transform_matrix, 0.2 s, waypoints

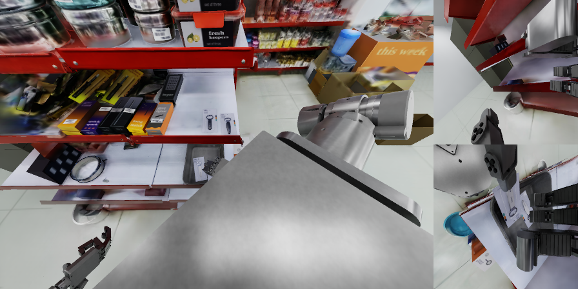R 261 -235 111, 23 8 -97, -94 28 -20, 38, tips -59 -67 136, -67 -111 133, -44 -130 133, -6 -90 64. L 494 432 -26, 84 46 -28, 41 -89 -22, 129, tips -62 47 147, -94 191 126, -74 219 119, -11 105 32. Base. Head -45 55. Camera 43 -43 804, 42 -40 -81, -70 -71 -2
right matrix: -0.255 -0.939 0.230 0.261 -0.957 0.280 0.081 -0.235 -0.140 -0.200 -0.970 0.111; gripper: 0.038; thumb: -0.059 -0.067 0.136; index: -0.067 -0.111 0.133; middle: -0.044 -0.130 0.133; ring: -0.006 -0.090 0.064
left matrix: 0.347 0.407 0.845 0.494 -0.069 -0.887 0.456 0.432 0.936 -0.216 -0.280 -0.026; gripper: 0.129; thumb: -0.062 0.047 0.147; index: -0.094 0.191 0.126; middle: -0.074 0.219 0.119; ring: -0.011 0.105 0.032
base: 0.000 0.000 0.000
head: -0.784 0.958

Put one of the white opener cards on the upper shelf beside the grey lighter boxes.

right matrix: -0.268 -0.932 0.243 0.258 -0.953 0.294 0.079 -0.233 -0.145 -0.210 -0.967 0.114; gripper: 0.040; middle: -0.044 -0.130 0.132
left matrix: 0.346 0.408 0.845 0.494 -0.069 -0.887 0.456 0.433 0.936 -0.216 -0.279 -0.026; index: -0.095 0.192 0.126
head: -0.782 0.958
